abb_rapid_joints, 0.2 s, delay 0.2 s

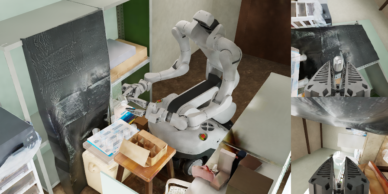R joints -66 4 12 -103 75 -42 27, 557 -74 227, 81 53 25, 29 1 -96, 49. L joints 53 4 -8 -95 -75 55 -26, 559 -8 230, 61 -77 18, -29 0 96, 62. Camera 1290 1246 1272, -46 -68 -56, -83 56 0
T_ROB_R: MoveAbsJ [-66.4,4.0,12.1,-103.4,75.0,-42.5,27.2], vmax, fine, tool0;
T_ROB_R: g_MoveTo 48.8;
T_ROB_L: MoveAbsJ [53.4,4.4,-7.6,-94.9,-74.9,55.4,-25.9], vmax, fine, tool0;
T_ROB_L: g_MoveTo 62.1;

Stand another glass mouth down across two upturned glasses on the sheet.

T_ROB_R: g_MoveTo 37.8;
T_ROB_L: MoveAbsJ [50.4,2.9,-6.2,-92.9,-73.8,54.4,-24.5], vmax, fine, tool0;
T_ROB_L: g_MoveTo 31.9;
